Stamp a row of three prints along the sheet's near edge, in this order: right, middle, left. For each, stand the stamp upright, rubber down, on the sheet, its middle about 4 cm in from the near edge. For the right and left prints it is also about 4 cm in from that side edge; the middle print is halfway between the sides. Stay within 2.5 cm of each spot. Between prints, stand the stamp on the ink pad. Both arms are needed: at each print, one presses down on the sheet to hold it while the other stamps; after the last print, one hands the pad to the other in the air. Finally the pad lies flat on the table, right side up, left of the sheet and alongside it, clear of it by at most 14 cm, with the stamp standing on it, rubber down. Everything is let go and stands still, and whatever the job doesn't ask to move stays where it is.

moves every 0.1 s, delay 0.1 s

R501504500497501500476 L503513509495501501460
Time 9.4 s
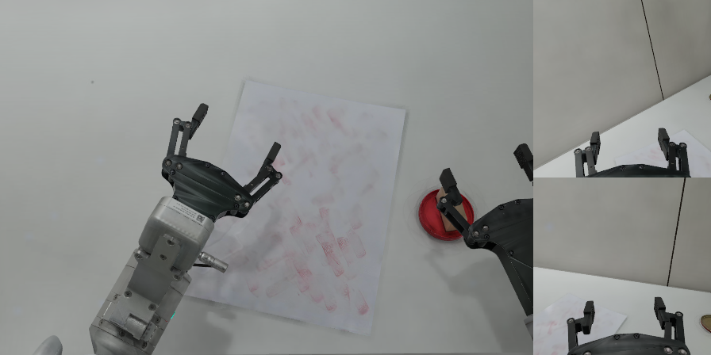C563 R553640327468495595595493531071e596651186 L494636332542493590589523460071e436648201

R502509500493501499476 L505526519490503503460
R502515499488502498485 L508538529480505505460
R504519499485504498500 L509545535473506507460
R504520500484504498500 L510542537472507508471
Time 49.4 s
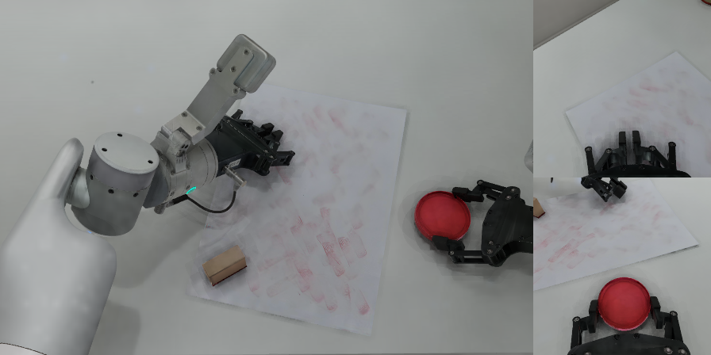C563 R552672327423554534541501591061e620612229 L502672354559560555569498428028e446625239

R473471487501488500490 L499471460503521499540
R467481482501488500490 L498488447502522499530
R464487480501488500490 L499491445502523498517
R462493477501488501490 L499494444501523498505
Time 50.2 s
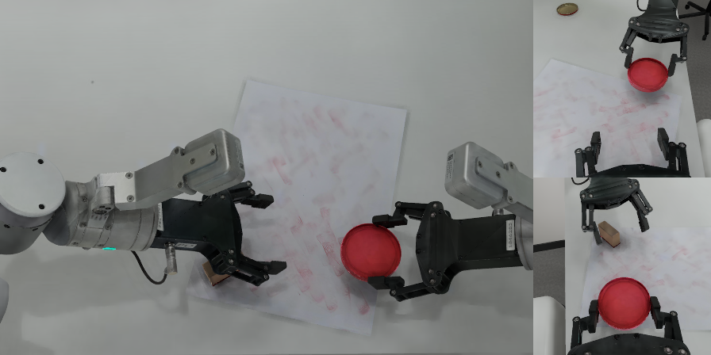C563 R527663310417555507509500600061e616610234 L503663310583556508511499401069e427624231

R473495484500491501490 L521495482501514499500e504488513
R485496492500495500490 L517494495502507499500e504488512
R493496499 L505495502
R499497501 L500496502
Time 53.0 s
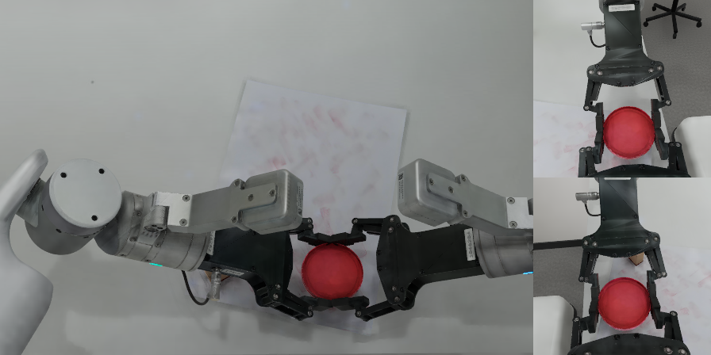C563 R520662306416554501501500600061e614611236 L516663305584554499499500400061e428621234

L499501498500500500460
L499501499500500500460
L499502499
L500502499
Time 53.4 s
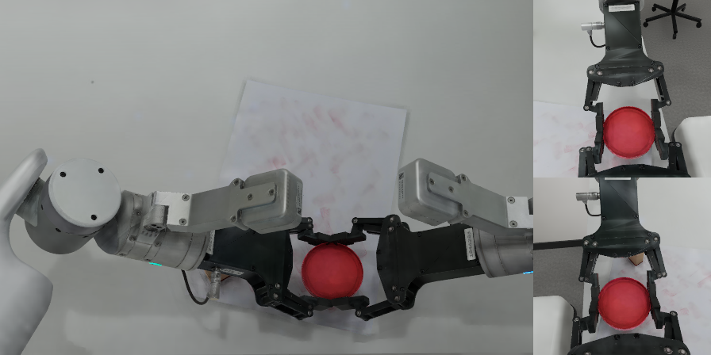C563 R520662306416554501501500600061e614611236 L516663305584554499499500400061e428621234

L500502499
L499502499
L499502499
L499502499
L500502499
L500502499
L499502499
L499501499
L500501499
L500501499
L500501499
L499502499
L499502499
L500501499
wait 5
R500500500500500500514
R500500500500500500510
R500500500500500500509
hold
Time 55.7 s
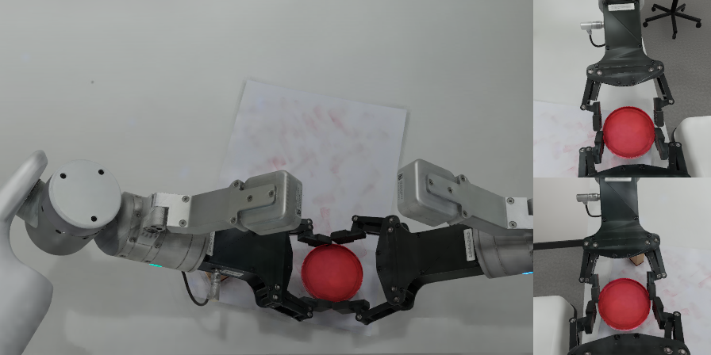C563 R520662306416554501501500600069e614611236 L516663305584554499499500400061e428621234

hold
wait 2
L484501508500498500490
L469502515500496500490
L453502526500489500490
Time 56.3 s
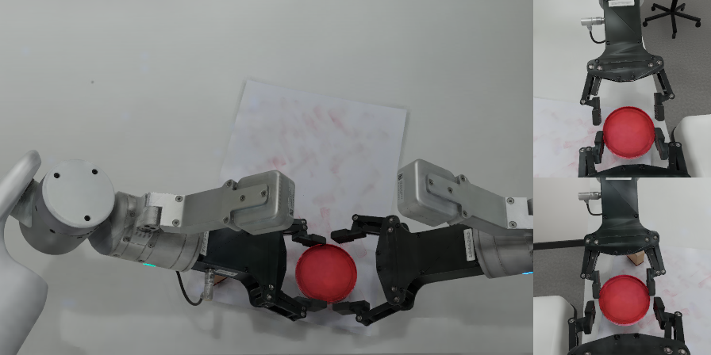C563 R520662306416554501501500600069e614611236 L510664307584555500501500400061e426620233

L446501530500483500490
L442502531500479500490e473493483
L443503529500477500490e474494481
R493501501500508500500 L443505527500477501490
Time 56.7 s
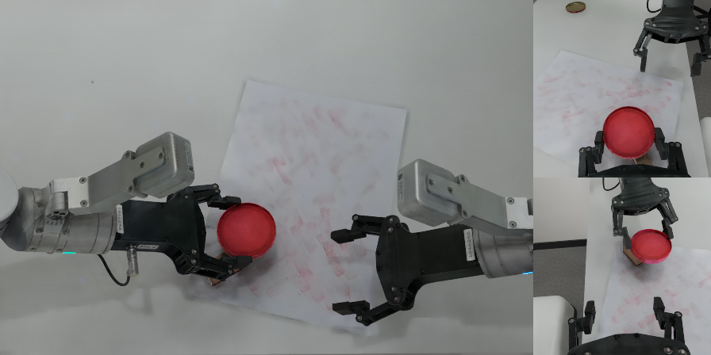C563 R520662306416554501501500600069e614612235 L488665320580555524529500404061e419619228

R485503501500516500500 L443504527499477500490
R476504497500523500500 L447513526500480500490
R471505497500529500500 L451523524500482500490
R468506494499530500500 L471529513499488499490
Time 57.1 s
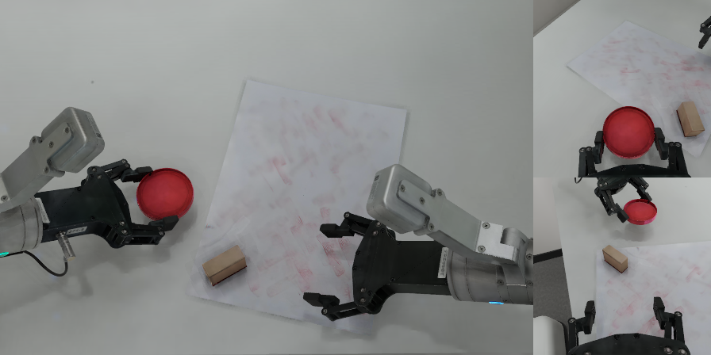C563 R512664309422555531536499593069e615618229 L466670330569555546555501417061e414619222

R467506493499530501500 L490527505500494499490
R464504493500530501500 L501519501
R464505493499530501500 L500513500
R468504493499524502500 L499506500
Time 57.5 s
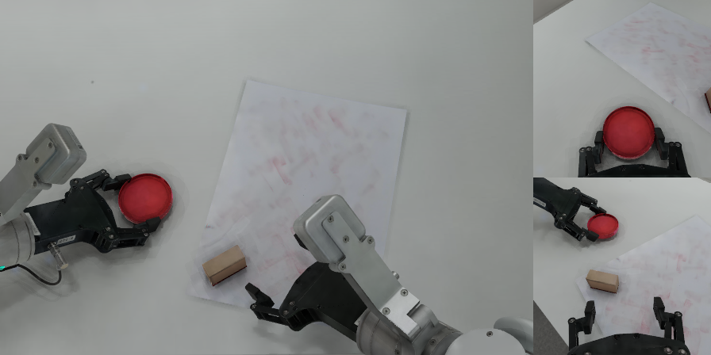C563 R501666309446556563575497566069e606631224 L463678331567554550559500420061e415622222

R473503493499519502500 L500503500
R485502497499510501500
R492501497
hold
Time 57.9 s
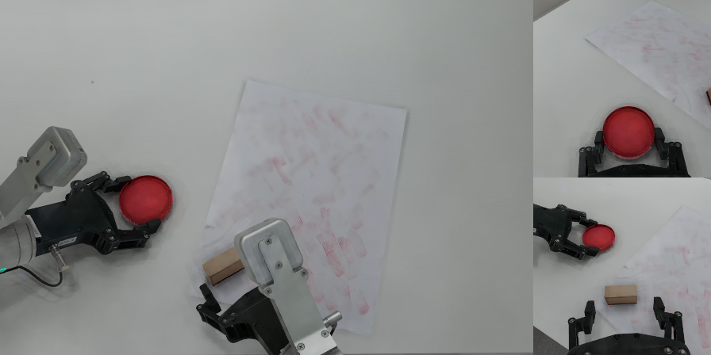C563 R494667307456555570584499554069e593641221 L463678331567554550559500420061e416622222

hold
hold
R493509508500501500500 L500501500499500500514
R485520517500503500500 L500501500499500500510
R485522515 L494495496500500500508
